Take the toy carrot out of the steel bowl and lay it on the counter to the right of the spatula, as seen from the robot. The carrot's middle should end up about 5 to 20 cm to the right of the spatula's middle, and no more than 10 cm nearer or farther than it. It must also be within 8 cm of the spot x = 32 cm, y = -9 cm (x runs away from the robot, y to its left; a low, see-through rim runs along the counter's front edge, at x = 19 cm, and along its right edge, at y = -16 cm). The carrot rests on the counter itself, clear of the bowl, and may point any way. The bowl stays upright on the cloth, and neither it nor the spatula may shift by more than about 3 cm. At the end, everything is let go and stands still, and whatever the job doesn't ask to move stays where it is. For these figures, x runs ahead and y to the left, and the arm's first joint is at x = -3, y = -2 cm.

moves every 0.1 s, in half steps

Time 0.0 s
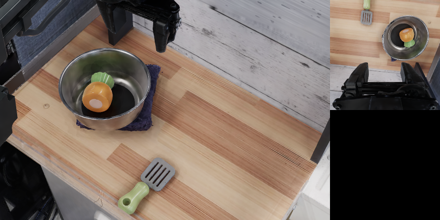C556 R493609349506600500414505552051

R477518497500486504500
R457536495501470508500
R447548496499466510500
R450548500501472508500
R460542499501478506500
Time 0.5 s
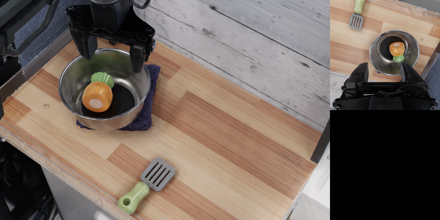C556 R484618347500600500406500534051

R474528499500486504500
R480524502500486504500
R484526502501482506500
R488528499501484506500
R490526499500488504500
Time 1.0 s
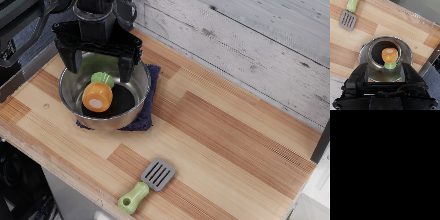C556 R480623347497600502402497522051

R492524501498490502500
R492520501498490504500
R492520501500490504500
R494522501500490504500
R496522500498490504500
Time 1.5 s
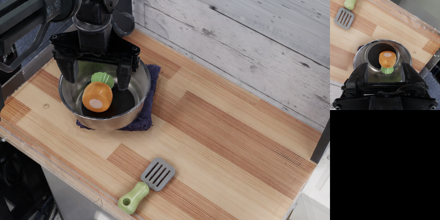C556 R479627347495600501401495514051

R498516502498494502500
R498510502
R498508502
R498506500
R498506500
R500508502
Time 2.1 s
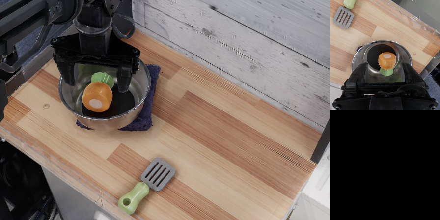C556 R479628347494600501401494512051

R498506500
R498504500
hold
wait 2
R498516504
R495534509
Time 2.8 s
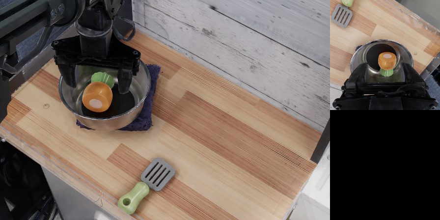C556 R479630348494600502401494512051

R495542507
R494542503
R496534498
R498528498
R498520500
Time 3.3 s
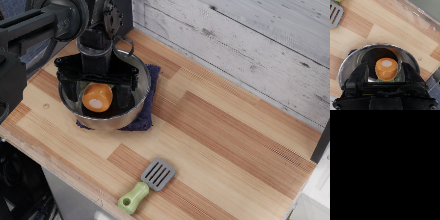C556 R478638349494600501401494512051

R498514500
R498508500
hold
R500500500500498500470
R500500500500498500470
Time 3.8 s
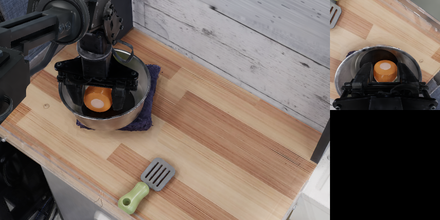C556 R478640349494600501401494511037

R498500500500500500483
R500500500500500500487
R500500500500500500487
R500500500500500500487
R502474500
R504444500
R513418492
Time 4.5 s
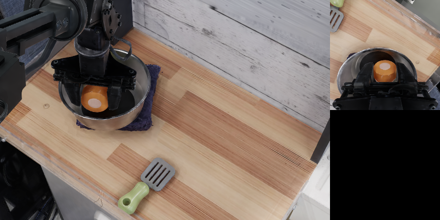C556 R477636347492600497401493511034

R525398493
R522432495506500497490
R518472500506502497490
R510492499
R508494499
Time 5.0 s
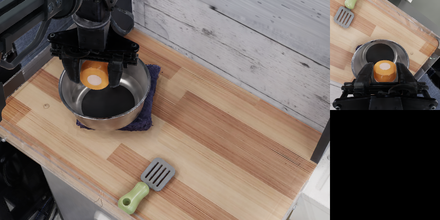C556 R478626347493600500401493510034

R508494499
R508496499
R506496499
R504496500
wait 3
R522496481
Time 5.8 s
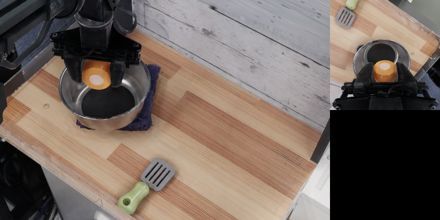C556 R480625347493600500401493509034

R544494462
R558494451502504502490
R560500446
R553502453
R551504454
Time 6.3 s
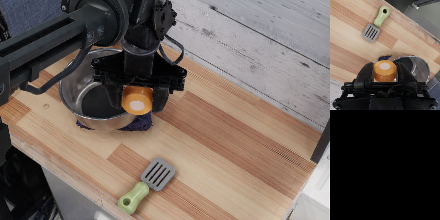C556 R491624337492600500401492509034

R552510449500504502490
R551510454
R551514456
R551520454
R545520456500504502490
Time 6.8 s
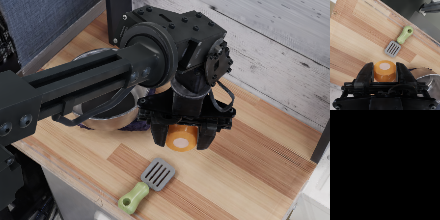C556 R505627325492600500401492508034

R545530456498506504490
R545540456500504504490
R539540459498506504490
R530542466498506504490
R521544477
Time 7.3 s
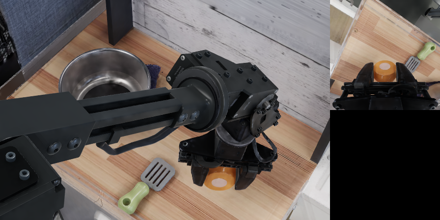C556 R514633317491600501401491508034

R516542480
R512536484
R505522491
R499520494
R500522496
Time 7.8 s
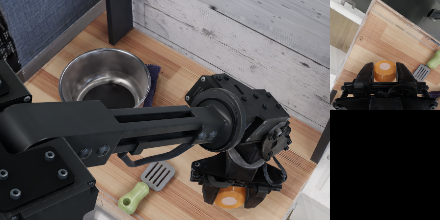C556 R517640314491600500401491509034

R500524498
R498524496
R498520496
R498520496
R498520498
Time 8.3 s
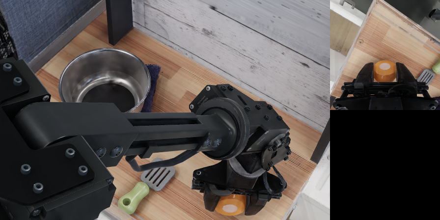C556 R518643314491600500401491509034

R498516498
R496510500
R498506500
R496506500
R496506498
R496506498
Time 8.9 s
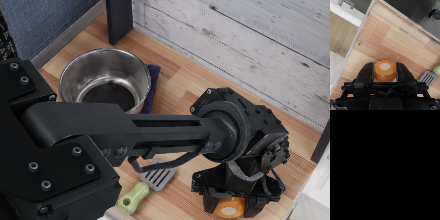C556 R518644314490600500401490509034

hold
hold
hold
hold
R500500500500500500518
R500500500500500502518
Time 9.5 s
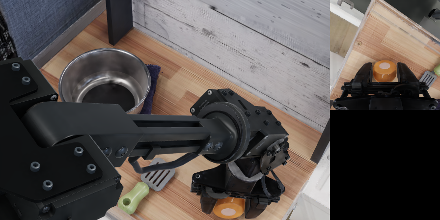C556 R518645314490599501401490510044

R498502500500500502512
hold
hold
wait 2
R504472500
R506442501
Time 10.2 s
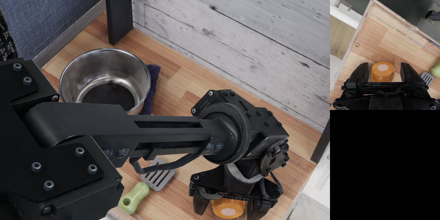C556 R517645313488599500401488510050

R506412501
R510388503503500494500
R508426503503500494500
R508470501503502494500
R504492498
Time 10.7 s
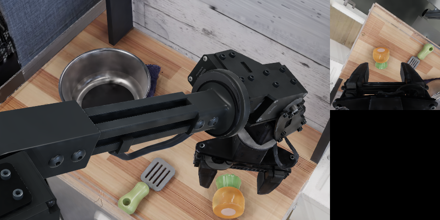C556 R517628314488599502401488509050

R502494498
R502494498
hold
hold
hold
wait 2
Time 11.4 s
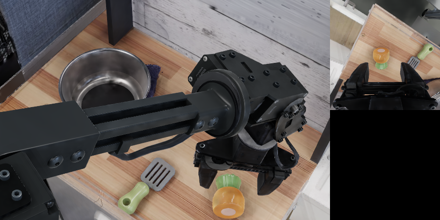C556 R517628314488599502401488509050

hold
hold
hold
hold
hold
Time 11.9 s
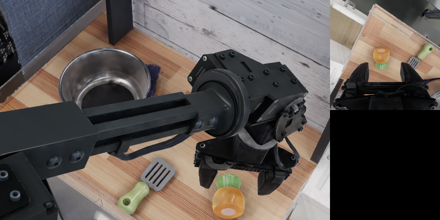C556 R518628314488599502401488509050

hold
hold
hold
hold
hold
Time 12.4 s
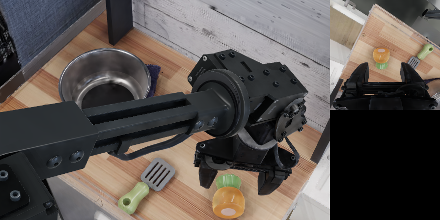C556 R518628314488599502401488509050

done
